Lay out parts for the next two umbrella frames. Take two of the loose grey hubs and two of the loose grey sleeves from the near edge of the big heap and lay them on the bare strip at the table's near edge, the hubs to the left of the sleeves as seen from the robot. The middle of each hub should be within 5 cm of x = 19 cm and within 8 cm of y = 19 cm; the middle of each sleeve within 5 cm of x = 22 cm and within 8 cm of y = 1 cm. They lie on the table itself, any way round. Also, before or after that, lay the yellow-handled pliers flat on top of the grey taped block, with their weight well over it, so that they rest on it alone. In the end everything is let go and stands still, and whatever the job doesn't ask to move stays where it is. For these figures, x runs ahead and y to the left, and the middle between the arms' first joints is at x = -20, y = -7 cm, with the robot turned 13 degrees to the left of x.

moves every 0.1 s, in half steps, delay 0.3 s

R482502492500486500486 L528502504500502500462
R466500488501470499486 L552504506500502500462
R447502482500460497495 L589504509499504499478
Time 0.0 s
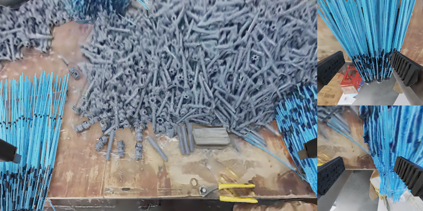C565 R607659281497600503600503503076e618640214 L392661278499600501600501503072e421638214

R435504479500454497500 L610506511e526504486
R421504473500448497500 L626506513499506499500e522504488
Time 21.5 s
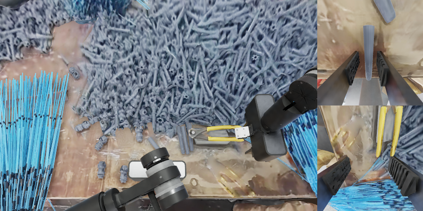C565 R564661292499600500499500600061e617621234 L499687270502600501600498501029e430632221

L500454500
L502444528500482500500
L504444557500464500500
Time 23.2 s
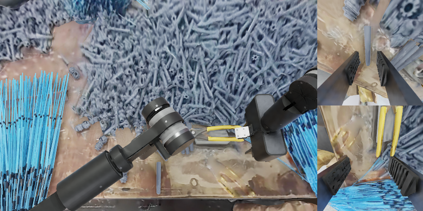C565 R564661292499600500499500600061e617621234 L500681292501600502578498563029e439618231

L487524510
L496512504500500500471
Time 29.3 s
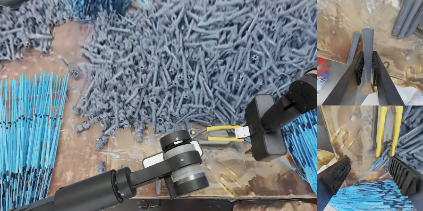C565 R564661292499600500499500600061e617621234 L509677274501600501597499523013e434619233

L500504497e506506492
Le506506492
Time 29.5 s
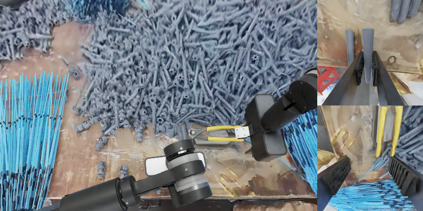C565 R564661292499600500499500600061e617621234 L512679270502600501600498502013e435620232

L503502497
hold
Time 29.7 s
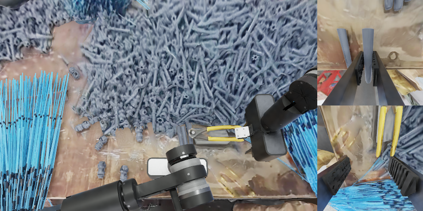C565 R564661292499600500499500600061e617621234 L511680271501600501600499500013e435621231

hold
hold
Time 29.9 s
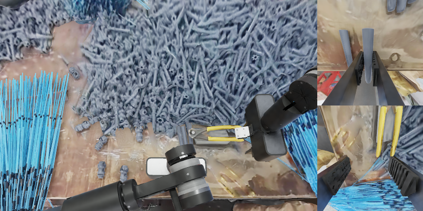C565 R564661292499600500499500600061e617621234 L511681270501600501600499500013e435621231

L501518499
L501536499
L500538497
L500530497e515520472
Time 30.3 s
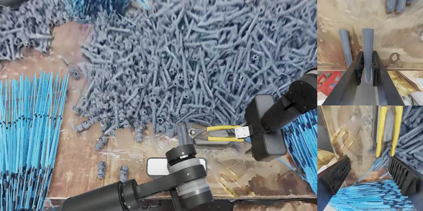C565 R564661292499600500499500600061e617621234 L511683270501600501600499500013e436622230

L499516499497500500514e515518475
L504506490496500498513
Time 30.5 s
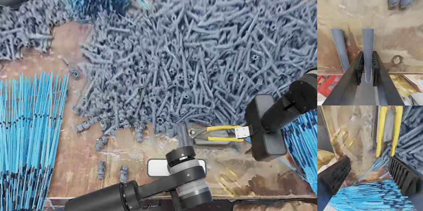C565 R564661292499600500499500600061e617621234 L511686270501600501600499500013e436623229

L501500499500500500509
hold
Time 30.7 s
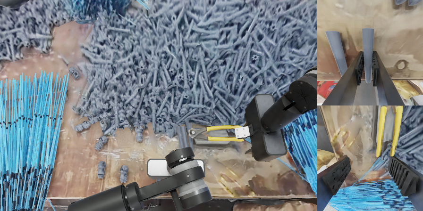C565 R564661292499600500499500600061e617621234 L511688270501600501600499500017e437624227

hold
hold
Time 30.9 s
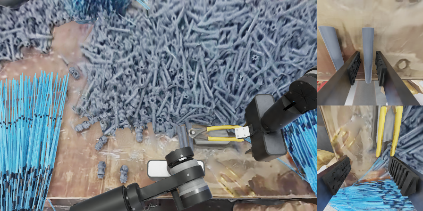C565 R564661292499600500499500600061e617621234 L511688270501600500600499500026e438624226

L501478499
L500456500
L500436489
L499426479
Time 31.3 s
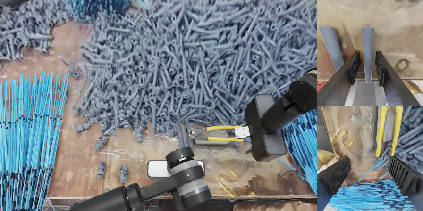C565 R564661292499600500499500600061e617621234 L511686269501600500600499500026e438624227

L497436456e505518479
L493450435e502532465
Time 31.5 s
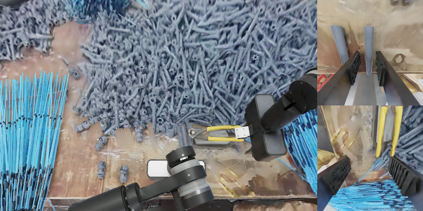C565 R564661292499600500499500600061e617621234 L511680268501600500600499500026e438624227

L495472431
L494484442
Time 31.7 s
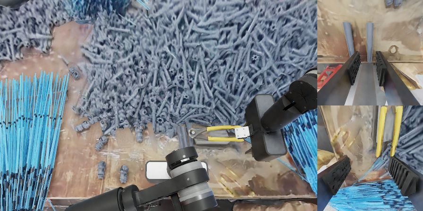C565 R564661292499600500499500600061e617621234 L510672265500600501600500500026e438625226

L497494467
L500500492
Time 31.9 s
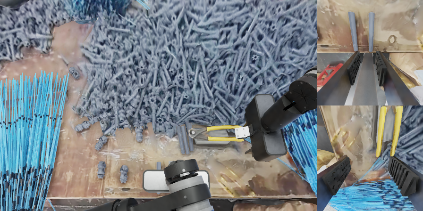C565 R564661292499600500499500600061e617621234 L510668258502600501600498500026e438628223

hold
hold
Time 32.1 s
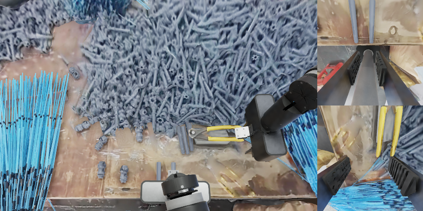C565 R564661292499600500499500600061e617621234 L509668253502600500600498500026e438629221

hold
hold
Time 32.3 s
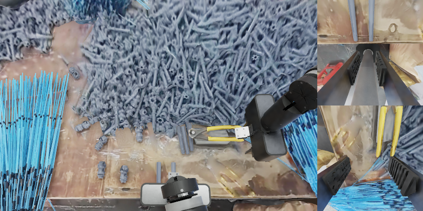C565 R564661292499600500499500600061e617621234 L509668253502600500600498500026e438629221

hold
hold
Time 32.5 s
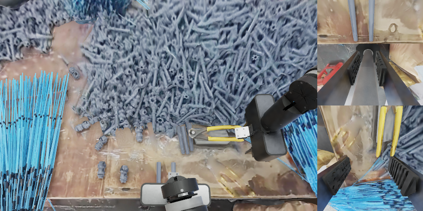C565 R564661292499600500499500600061e617621234 L509668253502600500600498500026e438629221

hold
hold
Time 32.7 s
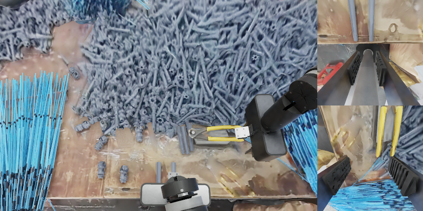C565 R564661292499600500499500600061e617621234 L509668254502600500600498500026e438629221

hold
hold
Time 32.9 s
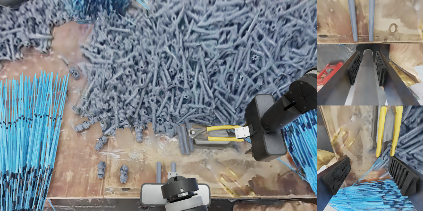C565 R564661292499600500499500600061e617621234 L509668254502600500600498500026e438629221

hold
hold
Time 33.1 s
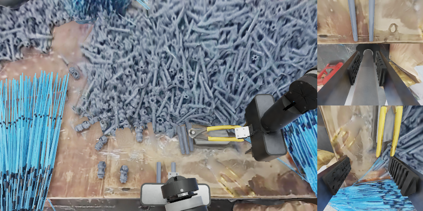C565 R564661292499600500499500600061e617621234 L509668254502600500600498500026e438629221

done
